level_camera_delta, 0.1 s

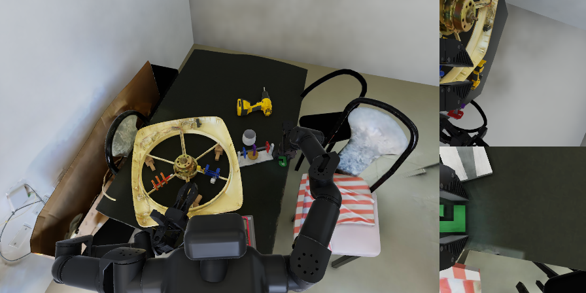R 321 1172 737, 2 97 26, 100 0 -8, 52. L -137 977 475, 37 -3 93, 87 -34 -36, 22. Camera 1185, -1 82 57, 100 2 0

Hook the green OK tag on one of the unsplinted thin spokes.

R501504501500500500499 L500500500500500500499
